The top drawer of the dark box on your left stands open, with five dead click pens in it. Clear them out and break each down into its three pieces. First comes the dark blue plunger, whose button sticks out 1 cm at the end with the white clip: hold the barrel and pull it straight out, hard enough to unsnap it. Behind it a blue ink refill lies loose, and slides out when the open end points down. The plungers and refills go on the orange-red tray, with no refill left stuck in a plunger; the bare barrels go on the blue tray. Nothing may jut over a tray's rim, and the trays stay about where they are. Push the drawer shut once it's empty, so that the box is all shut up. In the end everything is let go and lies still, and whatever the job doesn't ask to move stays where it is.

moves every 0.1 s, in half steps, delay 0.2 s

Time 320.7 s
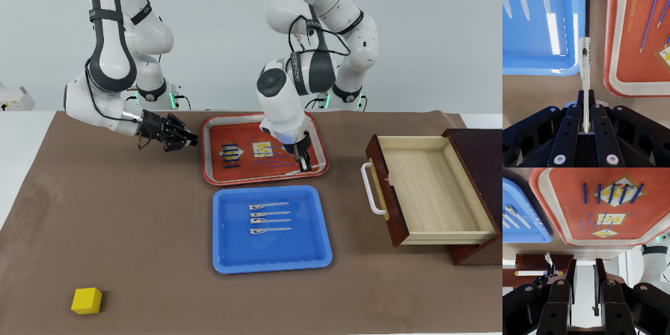C554 R462679403582556509489499599020e404578499 L547689385538592501493502600008e543612501

L446524422502500522491
L441526412502500524491
L452524426504500520491
L454526422504500520491
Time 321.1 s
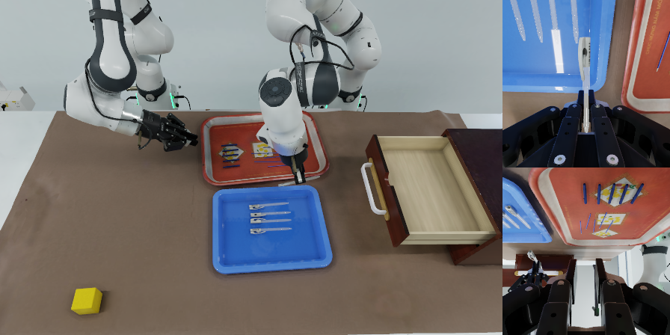C554 R462679403582556509489499599020e404578499 L540690373528596500493502600008e545613490

L453530420504502520491
L447534412504502522491
L458534428504502516491
L462542424504500516491
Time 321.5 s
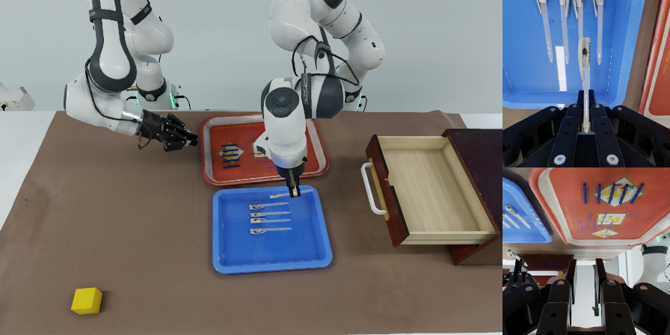C554 R462679403582556509489499599020e404578499 L533691363518598499494502600008e547615481

L461552420504500514491
L457558416504502514491
L461576418506502512491
L468590430506502510491
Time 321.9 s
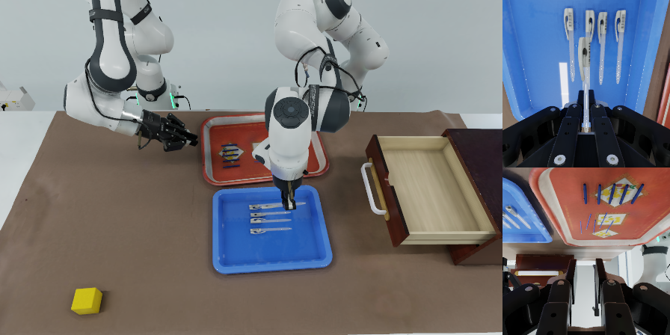C554 R462679403582556509489499599020e404578499 L527691353507600497494503600008e550618471

L476594442506502508491
L480586456506502506491
L486578468506502504491
L490570474
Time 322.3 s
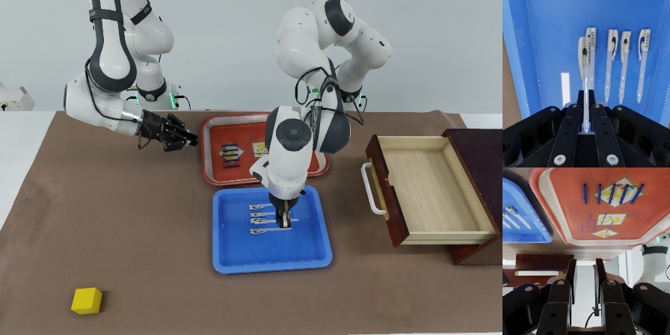C554 R462679403582556509489499599020e404578499 L523698345501600498494502600008e552625463

L494566480
L496564482
L498562482
L498560484
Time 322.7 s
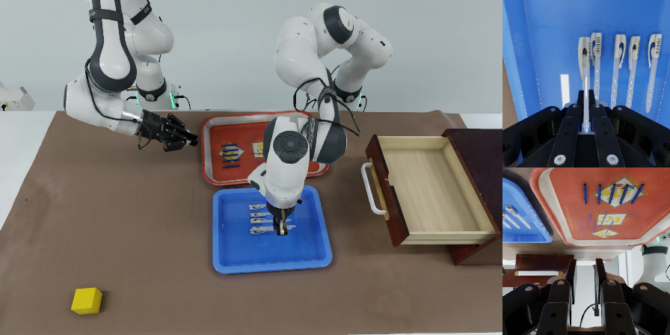C554 R462679403582556509489499599020e404578499 L522703343501600498495502600008e552628460

L500562484
L500562484
L502556484
L502552484
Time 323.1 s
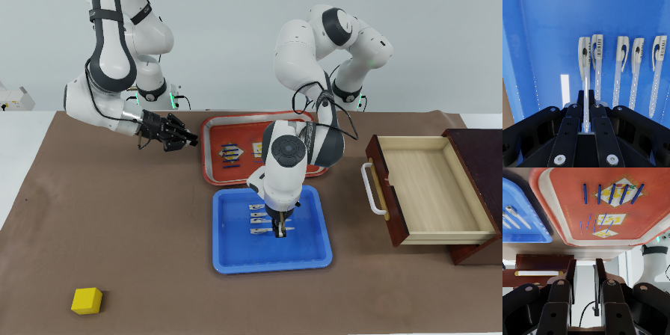C554 R462679403582556509489499599020e404578499 L521706343501600498495502600008e551630460

L502546486
L502544486
L502542486
L502542486
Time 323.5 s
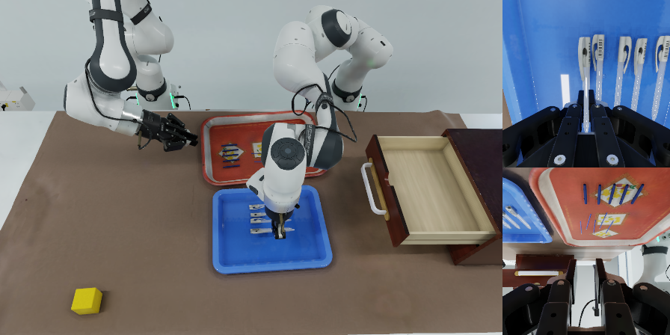C554 R462679403582556509489499599020e404578499 L521708343501600498495502600008e551631459

L502542486
L502538486
L500528490
L498514494
L496502500
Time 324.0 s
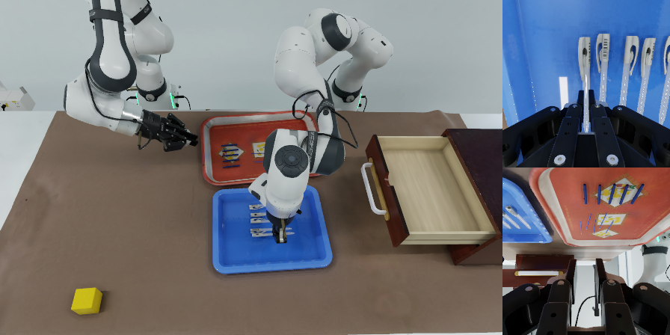C554 R462679403582556509489499599020e404578499 L522712341500600500495500600008e552633458

L494496504
L496496504
L498496504
L498496504
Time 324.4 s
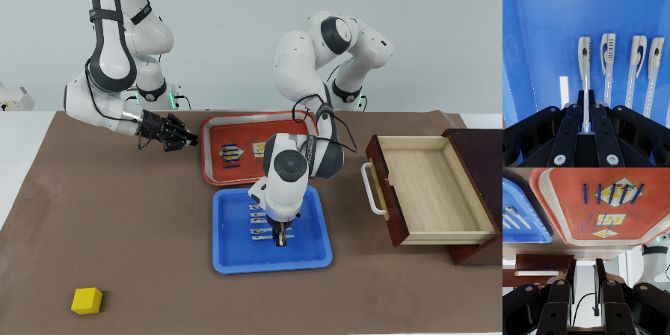C554 R462679403582556509489499599020e404578499 L521713340500600499495501600008e552635456

L498496504
L498496504
L498498504
L500498506
L500498506
L500498506502498500514
L500498506502498500511
L500498506502498500511
L500498506
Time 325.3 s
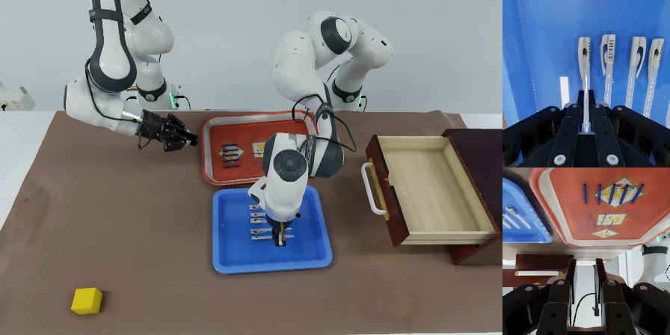C554 R462679403582556509489499599020e404578499 L521713340500600499495501600012e552635456

L500498506
L500498506
L500498504
hold
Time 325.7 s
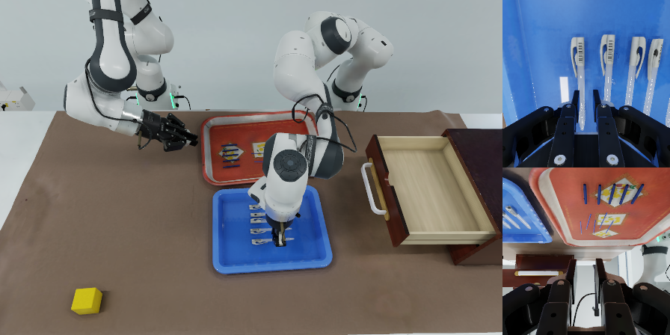C554 R462679403582556509489499599020e404578499 L521713341500600499495501600019e552635456

hold
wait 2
L500468500
L500440500
L518404512500500496500
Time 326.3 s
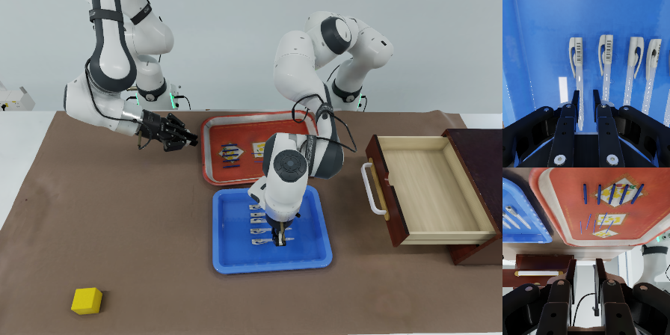C554 R462679403582556509489499599020e404578499 L521713341500600500495500600019e552635456

L536378524500500494500
L558390540500502490500
L572412556502502488500
L578440568502504486500
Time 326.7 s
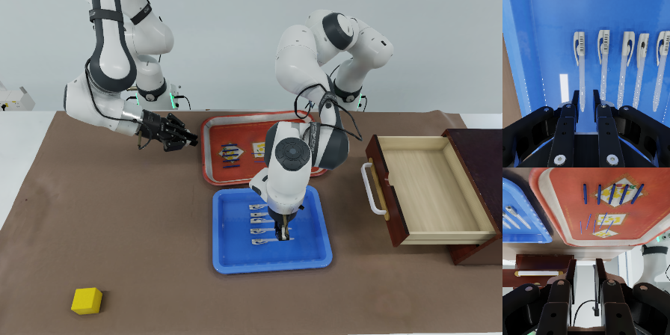C554 R462679403582556509489499599020e404578499 L523701341502600499495501600019e553631457

L562472562504506490500
L568486566504506488500
L576492568504508486500
L588492573504508484500
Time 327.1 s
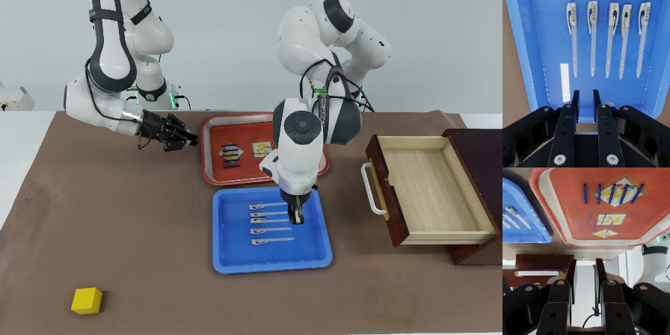C554 R462679403582556509489499599020e404578499 L532690346508600499495501600019e552624464

L570494560502508490500
L572494564502508490500
L578496566502508490500
L588496573502510486500
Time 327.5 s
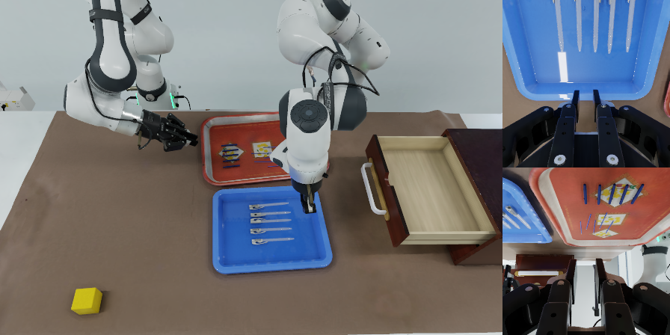C554 R462679403582556509489499599020e404578499 L542687352515599500495501600019e550619471

L570500564504510490500
L572506562504510492500
L582510559504510492500
L592512557504510490500
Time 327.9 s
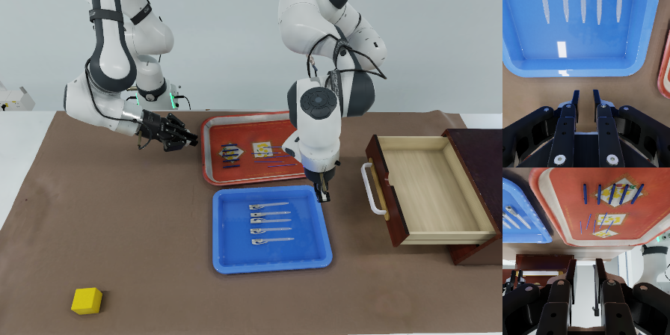C554 R462679403582556509489499599020e404578499 L552684358521598499496502600019e549615478

L594516551504508492500
L586520547504508496500
L576522540504508498500
L558524536504510498500
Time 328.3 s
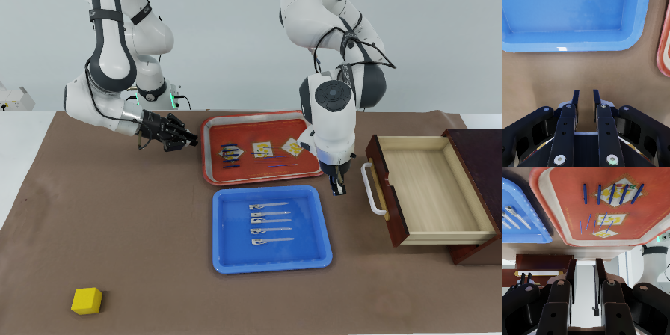C554 R462679403582556509489499599020e404578499 L562683361525597499497502600019e549612482

L548524532506510498500
L540524530506510498500
L536524528506510498500
L532522528504510498500
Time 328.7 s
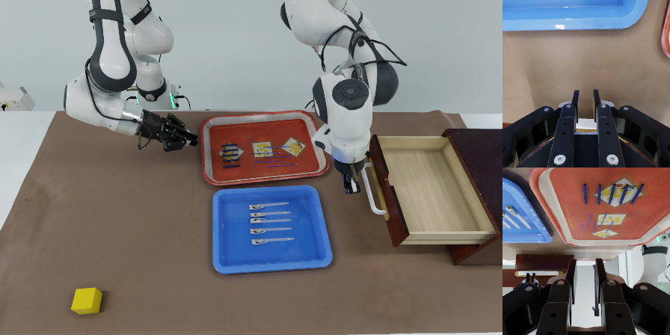C554 R462679403582556509489499599020e404578499 L572684363525597499496502600019e550610483

L530522526504510500500
L528522526506510500500
L526522528506510500500
L526522526506508500500
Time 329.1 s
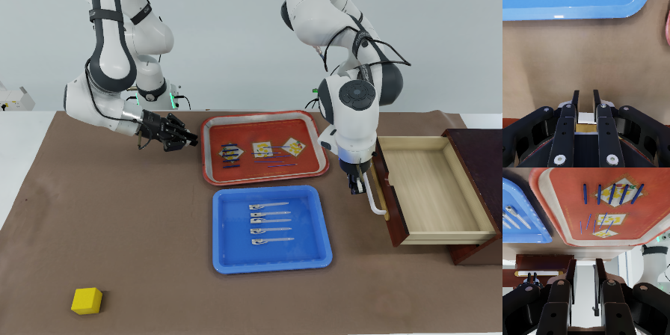C554 R462679403582556509489499599020e404578499 L576684363526597498497503600019e550610483

L522520526506508500500
L516520524506510498500
L512520524504510498500
L510520522504510498500
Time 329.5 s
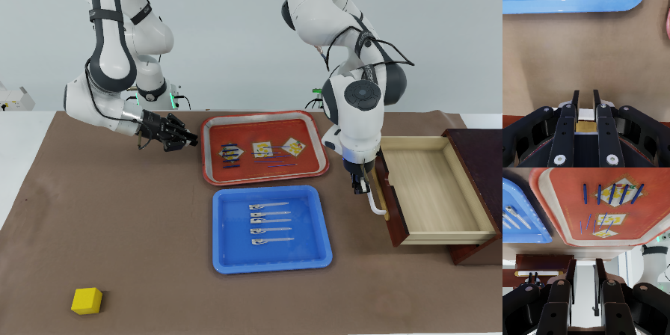C554 R462679403582556509489499599020e404578499 L578685363525597499496502600019e551609483

L510520524506510498500
L510520526506510500500
L510520526506510500500
L508520526506508500500
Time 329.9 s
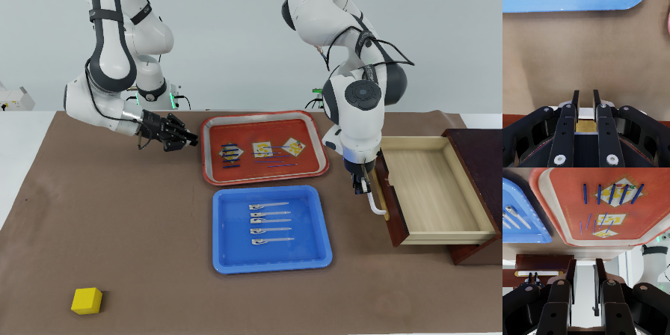C554 R462679403582556509489499599020e404578499 L579685363525597498497503600019e551609483

L508520524506508500500
L508520524506508500500
L508520524506508500500
L508520524506508500500
L508520524506508500500
L504518522504508500500
L498514516502506502500
L496506510
L498502506
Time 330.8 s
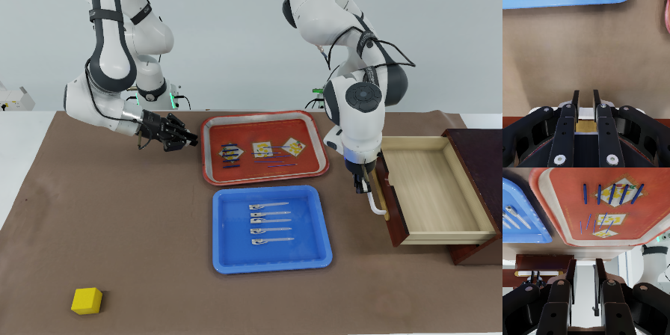C554 R462679403582556509489499599020e404578499 L580686365526597500499501600019e552608484

hold
hold
hold
hold
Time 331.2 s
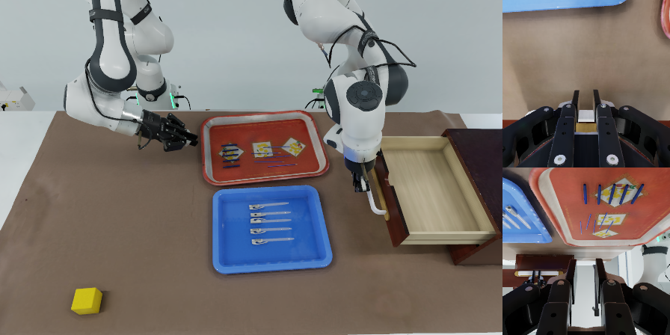C554 R462679403582556509489499599020e404578499 L580687366525597500500500600019e552606485

L508502500
L518502500
L532500500
L544498500
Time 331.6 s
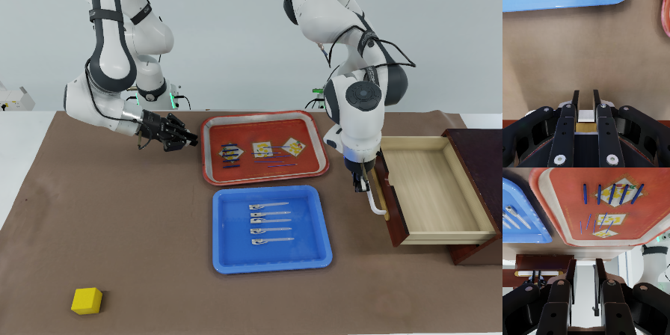C554 R462679403582556509489499599020e404578499 L580687366526597499500500600019e553606485

L566496498
L584494497
L604494495
L618494495
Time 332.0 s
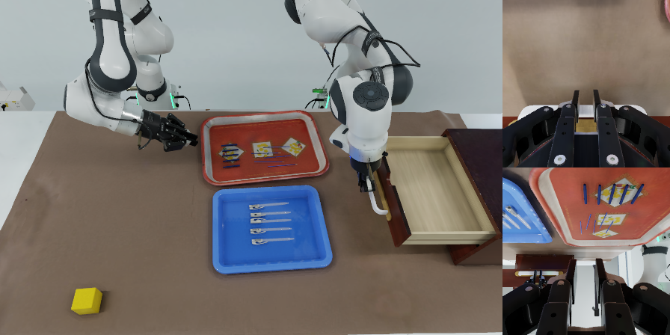C554 R462679403582556509489499599020e404578499 L584687367525597499501501600019e553605485

L594494495
L594494495
L596494495
L578494494
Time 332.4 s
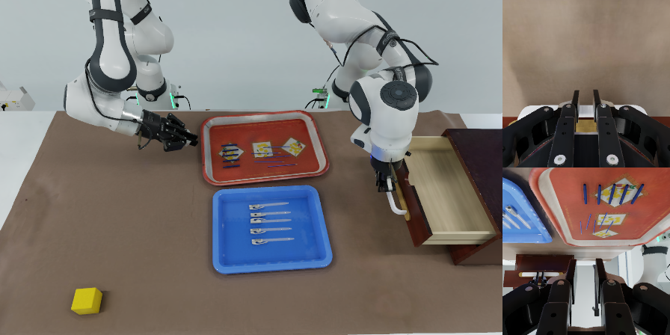C554 R462679403582556509489499599020e404578499 L598687366524597499501500600019e557603483

L588494495
L598494493
L582494493
L592494493
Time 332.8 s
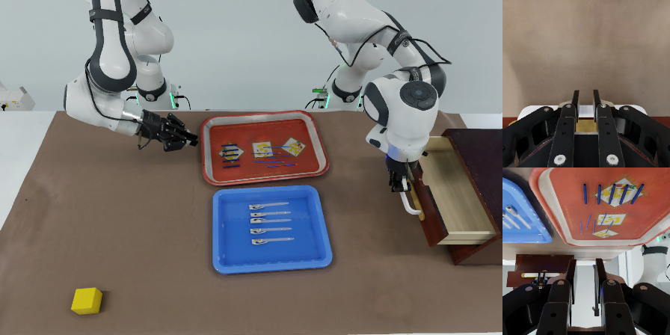C554 R462679403582556509489499599020e404578499 L607687366524597499501500600019e560602481

L598492493e534492472
L582492493e528492476
L584492493
L578492492
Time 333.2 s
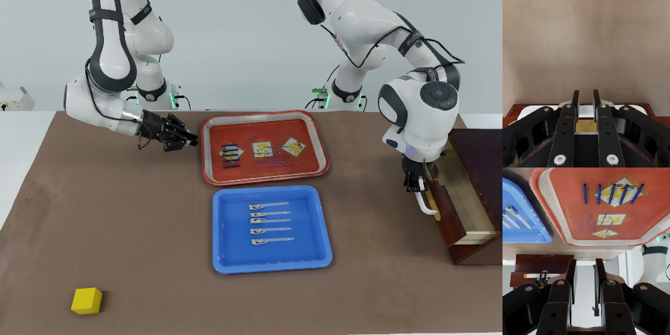C554 R462679403582556509489499599020e404578499 L617687366524597500501500600019e562601478

L578494492
L562494492
L556494492
L550494492
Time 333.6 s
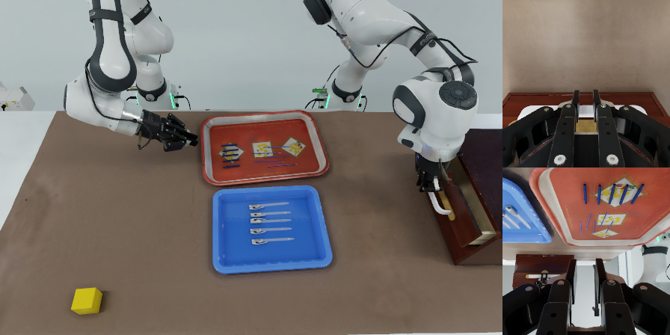C554 R462679403582556509489499599020e404578499 L627686366524597499501500600019e566600476

L550494492
L548494492
L542494492
L540496494
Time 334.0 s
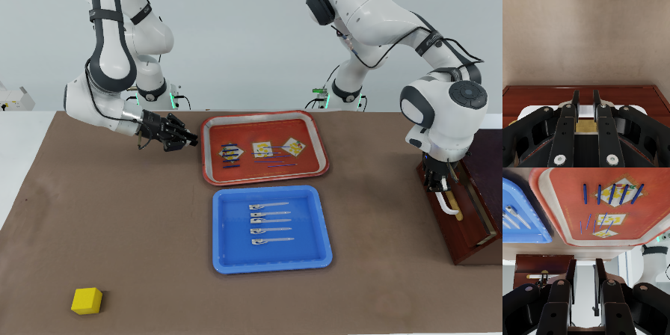C554 R462679403582556509489499599020e404578499 L631686366524597499501501600019e568600474

L538496494
L540496494
L542496494
L536496492
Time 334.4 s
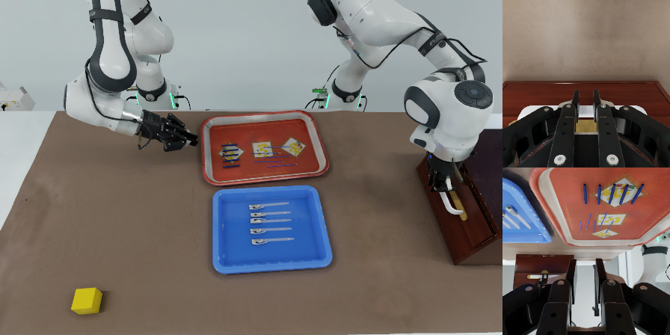C554 R462679403582556509489499599020e404578499 L634686366524597499501501600019e569599474

L532494492
L526494492
L524492492
L522492492
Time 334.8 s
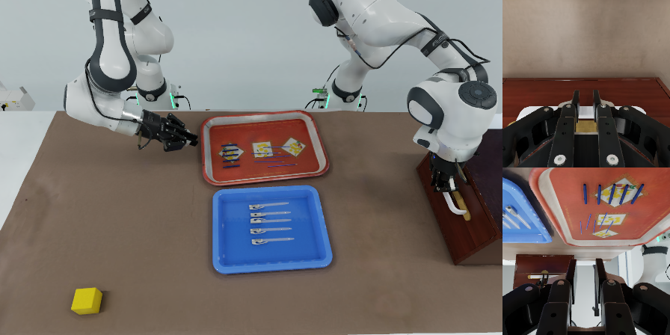C554 R462679403582556509489499599020e404578499 L636686366524597499501501600019e569599473

L522492492
L522492492
L522492492
L522492492
L520492492
L520492492
L520492494
L520490494
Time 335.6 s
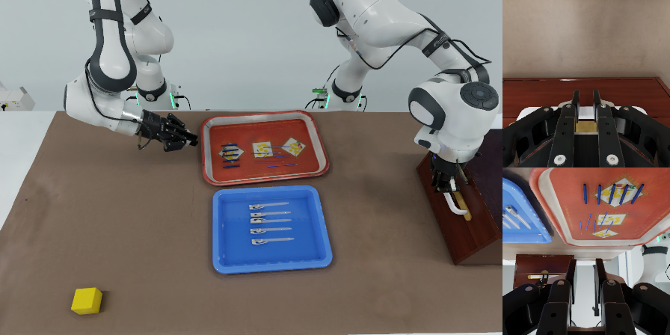C554 R462679403582556509489499599020e404578499 L637687366524597500501500600019e570599472

L520490494
L520490494
L520490494
L520490494
L520490494
L520490494
L492488494
L464486496
L432452496
L400424497
L392390503
